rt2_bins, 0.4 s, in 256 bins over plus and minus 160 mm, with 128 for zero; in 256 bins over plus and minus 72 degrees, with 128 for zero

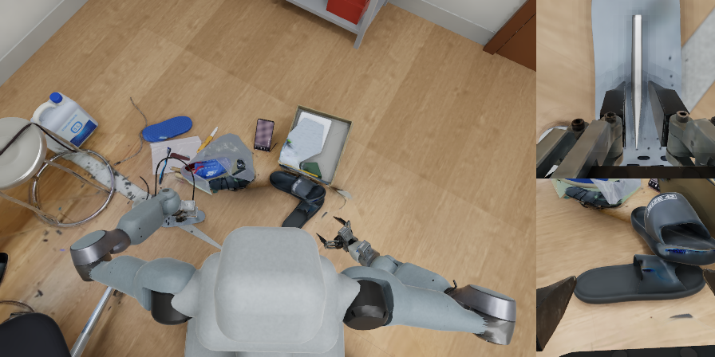R 254 -232 197, 60 59 -53, 70 -71 0, 100. L 306 391 16, 0 0 -100, -100 -3 0, 18. Camera 33 6 1496, 30 0 -95, 3 -100 1

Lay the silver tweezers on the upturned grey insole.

0 128 128 128 128 128 128 0 127 124 178 123 127 136 138
